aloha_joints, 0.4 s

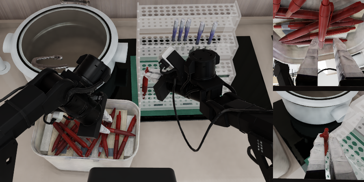R joints 26 112 -79 -16 24 -14, 458 -43 188, 56 74 -37, 80 -60 0, 9. L joints -37 116 -114 65 -12 -116, 312 61 164, 8 -38 -92, 97 -17 15, 24. Camera -1 -4 854, 52 -1 -86, 0 -100 2
[-0.654, 2.018, -1.994, 1.143, -0.210, -2.032, 0.23, 0.450, 1.961, -1.370, -0.272, 0.415, -0.245, 0.09]

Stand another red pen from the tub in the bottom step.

[-0.675, 2.027, -1.921, 1.072, -0.204, -2.040, 0.15, 0.448, 2.003, -1.320, -0.343, 0.415, -0.247, 0.00]
